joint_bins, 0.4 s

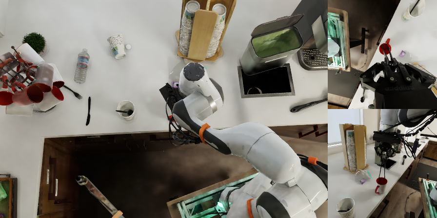R joints 28 -14 -17 -134 -6 121 96, 464 81 289, 0 -1 -100, 99 15 0, 24. Camera 134 305 1517, 26 -10 -96, -34 -94 0

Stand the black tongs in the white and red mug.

128 146 126 115 132 158 124 1
